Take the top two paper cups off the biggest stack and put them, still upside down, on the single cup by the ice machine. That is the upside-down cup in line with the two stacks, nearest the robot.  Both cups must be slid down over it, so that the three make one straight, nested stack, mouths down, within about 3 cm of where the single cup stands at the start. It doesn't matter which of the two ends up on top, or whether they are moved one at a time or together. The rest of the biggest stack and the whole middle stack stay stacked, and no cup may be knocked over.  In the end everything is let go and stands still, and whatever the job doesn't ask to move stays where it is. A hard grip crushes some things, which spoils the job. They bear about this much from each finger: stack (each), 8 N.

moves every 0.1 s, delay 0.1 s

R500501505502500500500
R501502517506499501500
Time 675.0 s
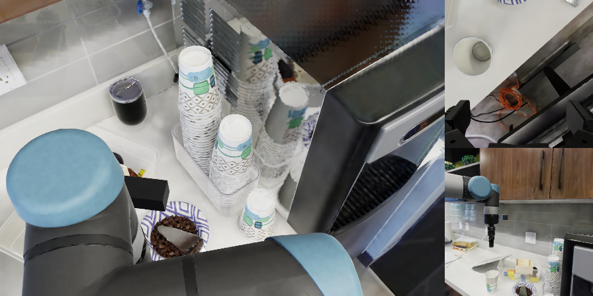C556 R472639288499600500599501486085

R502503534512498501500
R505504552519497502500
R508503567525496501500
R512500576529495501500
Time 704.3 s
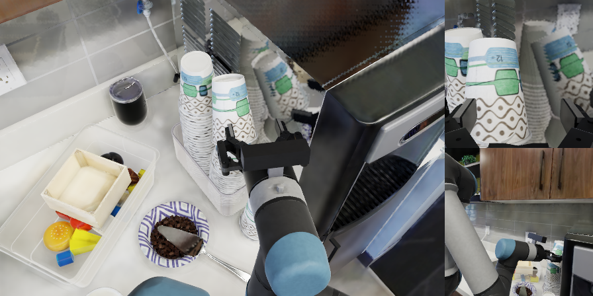C556 R514645361488526596599500513075

R484480511
R485481510
R484483511
R483485512
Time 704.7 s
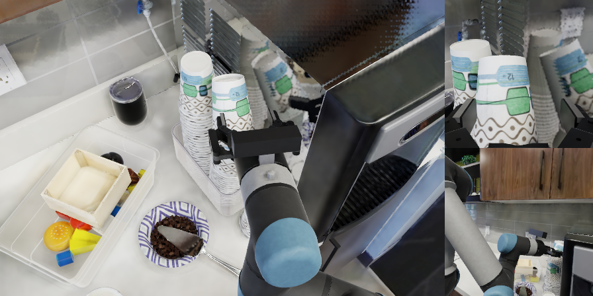C556 R511641364487526596599501513075

R482487513
R481488513
R480489514
R480491514
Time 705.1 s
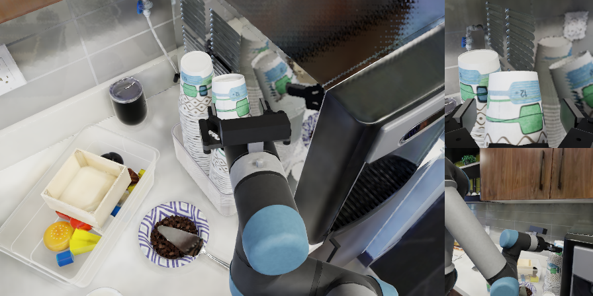C556 R507638367487526596599500513075

R480492514
R480492514
R485494510
R486496510
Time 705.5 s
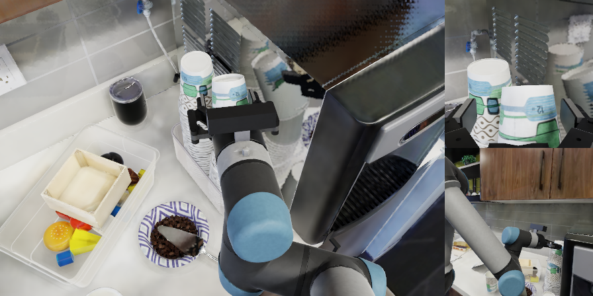C556 R502636370487526596599500513075

R486497510
R486498510
R486499510
R487499509
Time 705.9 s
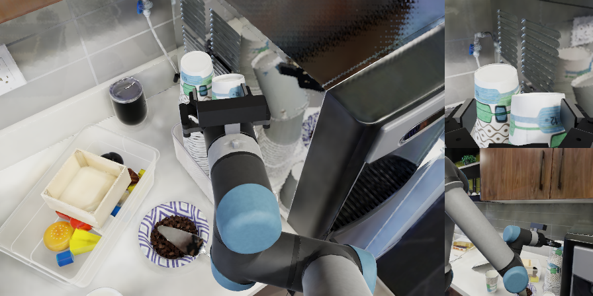C556 R499635373487526596599500513075

R488499509500501500500
R489499508
R490499507
R491499506
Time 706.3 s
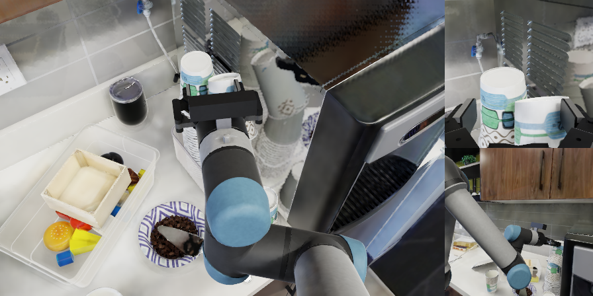C556 R496635375488526596599500513075

R491499506
R492500505
R493500505
R493500505
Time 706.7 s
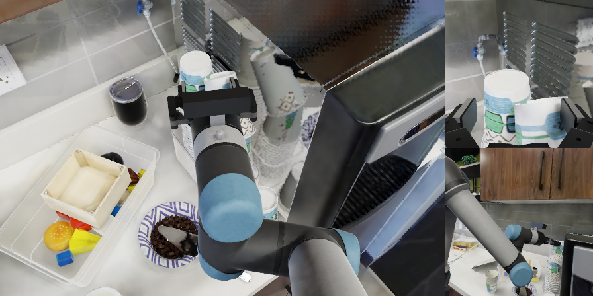C556 R495635376488526596599500512075

R494500504
R494500504
R495500503
R495500503
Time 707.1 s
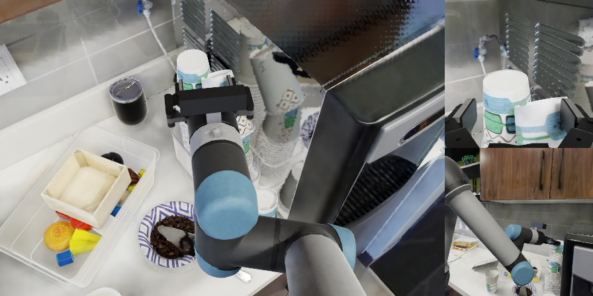C556 R493635377488526596599500512075

R495500503
R495500503
R495499503
R496499503
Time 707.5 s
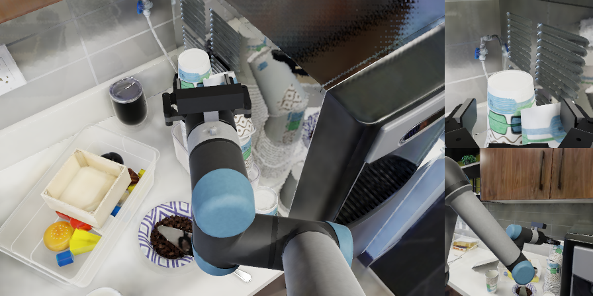C556 R492635378488526596599500512075

R496499503
R496500503
R496500503
R496500503
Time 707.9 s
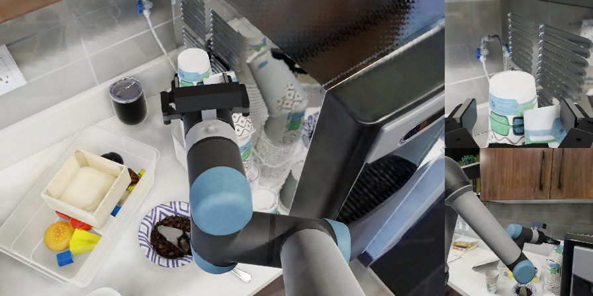C556 R492635379488526596599500512075

R496500502
R497499501
R498499501
hold
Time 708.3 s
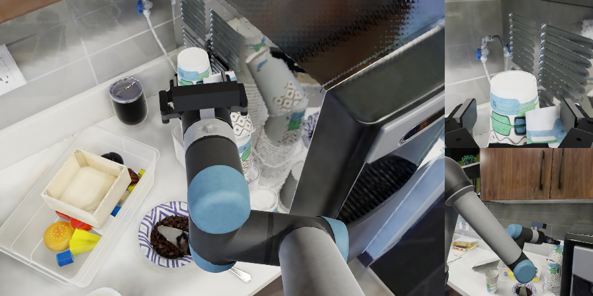C556 R491635379488526596599500512075

hold
R499496495
R500493490
R501490485
R502488481
R502489483
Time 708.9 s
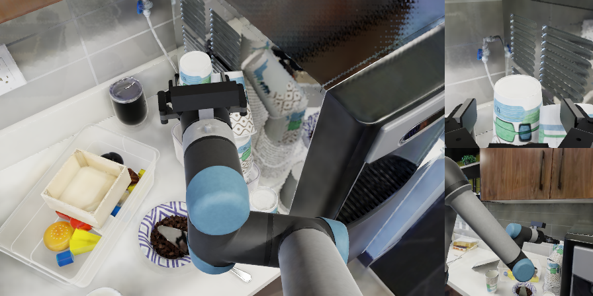C556 R491634378488526596599501512075

R499492482500505499500
R496495481500509499500
R494497480500514499500
R493498480500514500500
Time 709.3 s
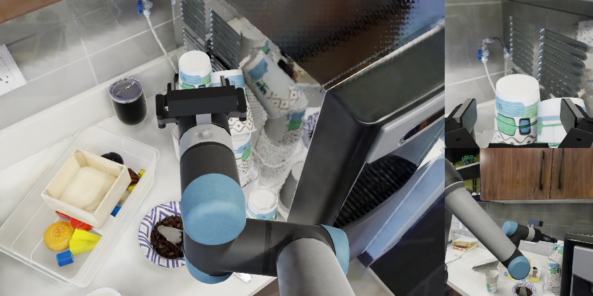C556 R491632374491526596600500509075

R492499479500516500500
R491499479501517500500
R490500478501518500500
R491500479501516500500
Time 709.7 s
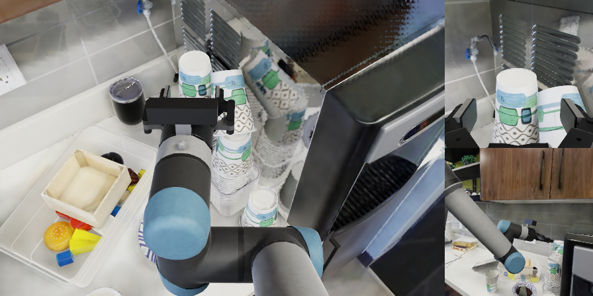C556 R489632369504527596600500496075

R491503480501517500500
R492506481500517500500
R492508482500517500500
R493509483500516500500
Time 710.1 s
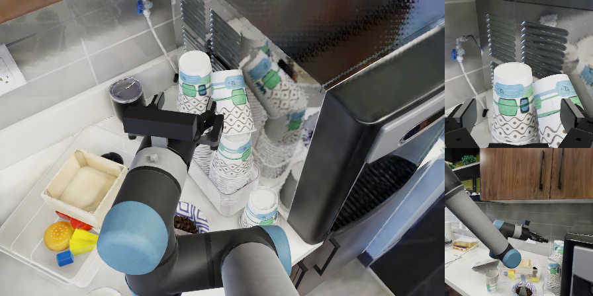C556 R486633365518526595598500482075

R494511485500515500500
R495512488500514500500
R496512490500513500500
R497512492500512500500
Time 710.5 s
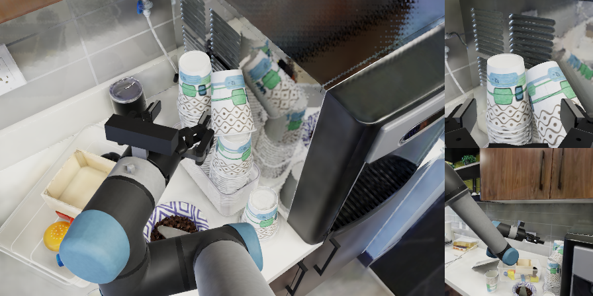C556 R485635361530526592595500469075

R497512493500511500500
R498511493500510500500
R498509495500509500500
R499509496500508500500
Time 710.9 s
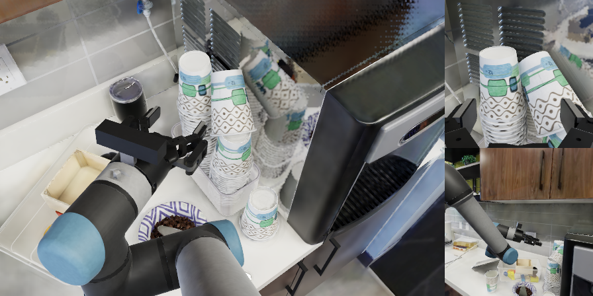C556 R484638359538526589592500460075

R499508497500507500500
R499508497500506500500
R499507498500506500500
R500507498500505500500
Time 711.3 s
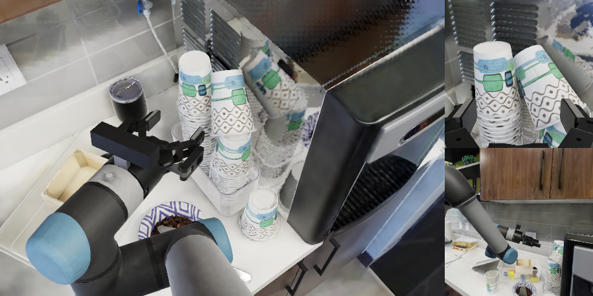C556 R484640358544526586589500455075

R500506498500505500500
R500506498500504500500
R500506499500504500500
R500505499500504500500
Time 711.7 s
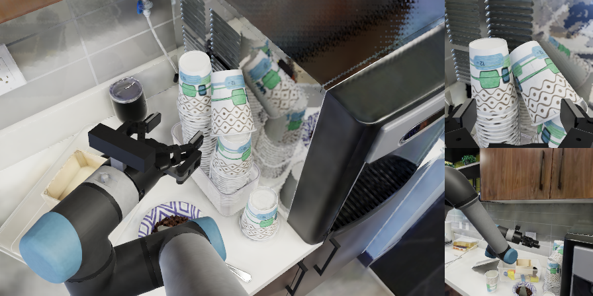C556 R483641358547526584587500451075

R500505499500504500500
R500505499500504500500
R500505499500503500500
R500505499500503500500
